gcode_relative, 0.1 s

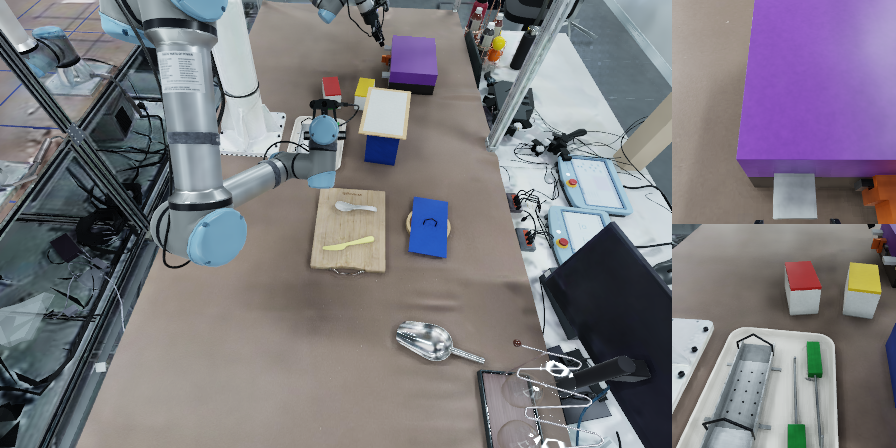R 323 -197 176, -7 70 -71, 100 9 -1, 45. L 537 616 92, 50 -2 -87, -5 -100 0, 48. Camera 419 -1121 994, -3 57 -82, 100 7 1

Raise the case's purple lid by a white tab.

T1 G91 G1 X0.0 Y0.0 Z0.0 A0.0 B0.0 C0.0 S44.9
T2 G91 G1 X0.8 Y0.2 Z-1.6 A0.0 B0.0 C0.0 S48.4
